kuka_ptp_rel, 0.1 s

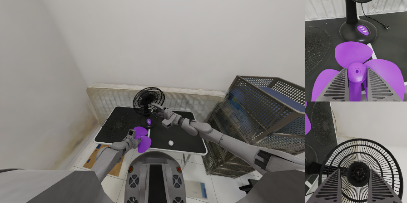R joints -57 -44 -46 -89 -59 15 -17, 441 14 300, 65 76 -9, -1 12 99, 79. L joints 95 16 11 -117 -10 48 2, 295 159 68, 63 -15 -76, -26 -97 -2, 52. Base. Camera -108 24 811, 78 0 -62, 0 -100 0

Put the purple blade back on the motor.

R: PTP_REL {A1 -1.27, A2 -2.32, A3 1.01, A4 -2.05, A5 3.94, A6 1.49, A7 2.90}
R: GRIP(80.1)
L: PTP_REL {A1 0.59, A2 1.46, A3 1.29, A4 -1.85, A5 1.42, A6 -0.01, A7 0.00}
L: GRIP(44.7)
